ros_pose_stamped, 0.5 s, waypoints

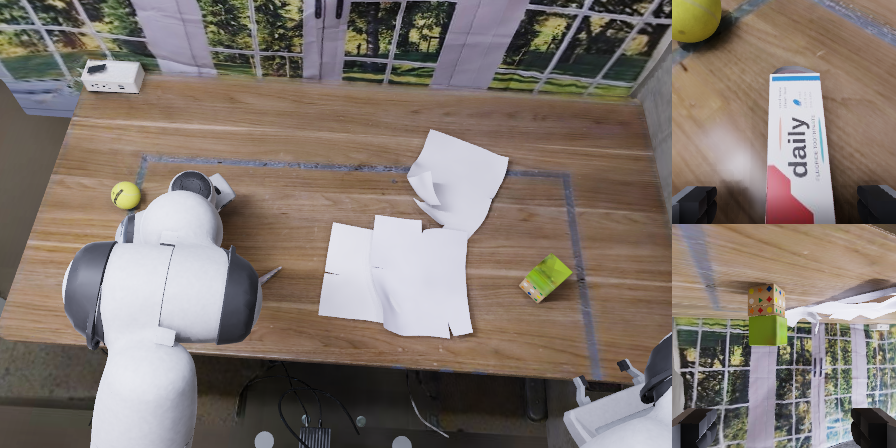R 273 -479 140, 93 37 0, -37 93 0, 77. L 594 344 29, 24 25 -94, 68 -73 -2, 78. Camera 68 -6 1128, 44 2 -90, 6 -100 0
right_pose: {position: {x: 0.2732, y: -0.4795, z: 0.1401}, orientation: {x: -0.134, y: 0.695, z: 0.135, w: 0.693}}
right_gripper: {position: 0.0765}
left_pose: {position: {x: 0.5943, y: 0.3440, z: 0.0293}, orientation: {x: -0.917, y: -0.358, z: -0.158, w: 0.073}}
left_gripper: {position: 0.0778}

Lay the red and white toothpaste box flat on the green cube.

right_pose: {position: {x: 0.2731, y: -0.4796, z: 0.1400}, orientation: {x: -0.134, y: 0.695, z: 0.135, w: 0.693}}
right_gripper: {position: 0.0776}
left_pose: {position: {x: 0.6024, y: 0.3456, z: 0.0239}, orientation: {x: -0.917, y: -0.360, z: -0.159, w: 0.065}}
left_gripper: {position: 0.0586}
